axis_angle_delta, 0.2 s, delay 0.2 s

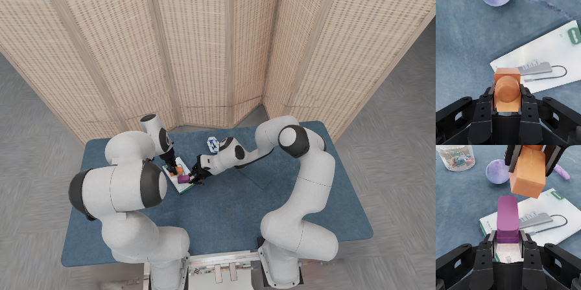R 364 151 66, -5 76 -65, 100 7 0, 29. L 385 223 138, -27 -19 -95, 96 6 -28, 28. Camera -147 21 1190, 53 -2 -85, -6 -100 -1

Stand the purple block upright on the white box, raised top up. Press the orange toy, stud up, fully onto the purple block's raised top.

right position: 0.0 0.3 -1.0; rotation: 0.73 0.43 -0.53 0.5; gripper: 0.0
left position: -0.2 -1.0 -1.6; rotation: 0.39 0.58 -0.71 0.1; gripper: 0.0
